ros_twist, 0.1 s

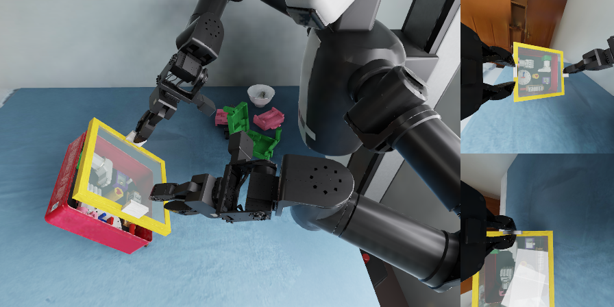R 575 73 196, 64 16 -76, -22 98 3, 10. L 462 321 225, 80 -32 -51, -56 -10 -82, 40. Camera 315 703 724, -1 -73 -68, -100 1 0

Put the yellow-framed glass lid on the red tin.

right_twist: {linear: {x: 0.023, y: 0.006, z: -0.008}, angular: {x: 0.00, y: 0.00, z: 0.00}}
right_gripper: {position: 0.000}
left_twist: {linear: {x: 0.000, y: 0.000, z: 0.000}, angular: {x: 0.00, y: 0.00, z: 0.00}}
left_gripper: {position: 0.040}
